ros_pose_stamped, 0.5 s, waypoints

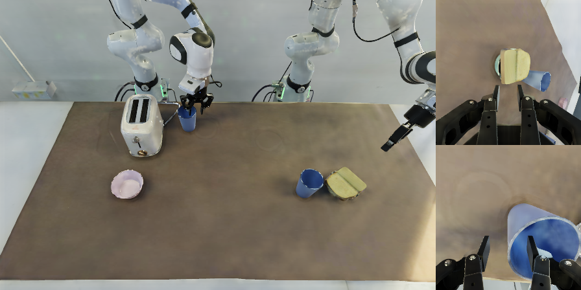R 307 -126 93, 3 -12 -99, 25 -96 12, 48. L 552 564 182, 40 -53 -75, 41 -62 66, 30. Camera 1047 -36 891, -58 1 -82, 0 100 1
right_pose: {position: {x: 0.3068, y: -0.1257, z: 0.0929}, orientation: {x: 0.990, y: 0.126, z: 0.006, w: 0.060}}
right_gripper: {position: 0.0484}
left_pose: {position: {x: 0.5523, y: 0.5644, z: 0.1820}, orientation: {x: 0.893, y: 0.276, z: 0.118, w: 0.335}}
left_gripper: {position: 0.0299}

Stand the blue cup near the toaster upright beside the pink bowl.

right_pose: {position: {x: 0.3070, y: -0.1256, z: 0.0931}, orientation: {x: 0.990, y: 0.127, z: 0.006, w: 0.060}}
right_gripper: {position: 0.0477}
left_pose: {position: {x: 0.5505, y: 0.5686, z: 0.1836}, orientation: {x: 0.898, y: 0.277, z: 0.101, w: 0.325}}
left_gripper: {position: 0.0302}
